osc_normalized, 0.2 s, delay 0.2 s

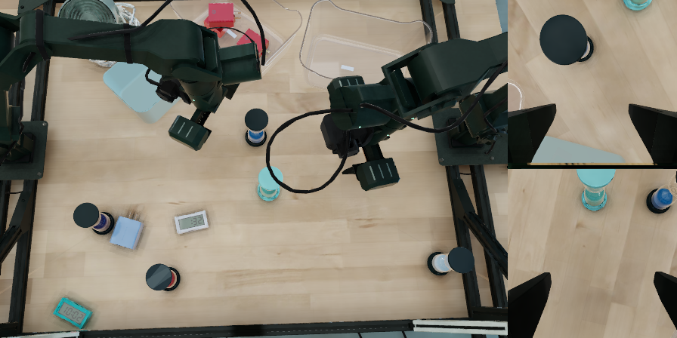R -69 -170 172, -7 33 -94, 97 23 1, 79. L 31 46 106, 0 -13 -99, -86 51 -7, 79. Camera -308 -4 909, 27 -2 -96, -4 -100 1

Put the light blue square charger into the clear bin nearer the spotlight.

[0.000, 0.000, 0.000, 0.000, 0.000, 0.000, -0.99, -0.351, 0.246, -0.064, 0.099, -0.113, -0.339, -1.00]
